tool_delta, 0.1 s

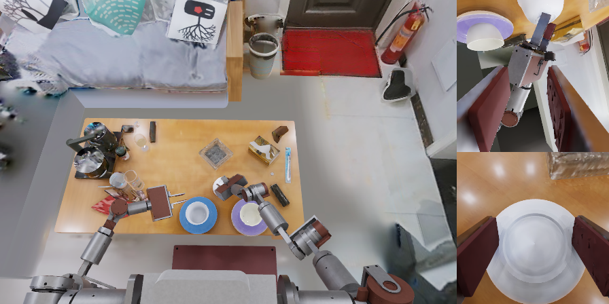R -52 1451 536, -38 78 49, 79 1 61, 54. L -239 1327 414, 86 38 33, -26 -22 94, 26. Camera 1547, -1 90 44, 100 2 0

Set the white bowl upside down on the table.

R490500511500500500483 L500500500500500500501
